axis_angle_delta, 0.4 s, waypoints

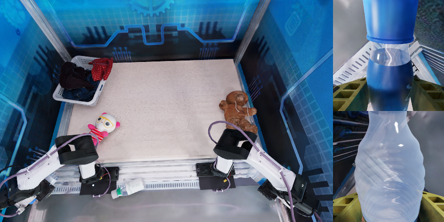R -90 -511 110, 20 -24 -95, -65 69 -32, 63. L -51 518 102, 17 28 -95, 60 73 32, 46. Camera -144 -49 978, 46 -1 -89, -5 -100 -1

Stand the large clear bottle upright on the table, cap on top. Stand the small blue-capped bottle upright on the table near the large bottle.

right position: 10.7 2.2 5.4; rotation: -0.66 -0.69 0.28 8.6; gripper: 5.8
left position: 12.1 -3.7 3.4; rotation: 0.28 -0.20 -0.94 28.6; gripper: 4.2
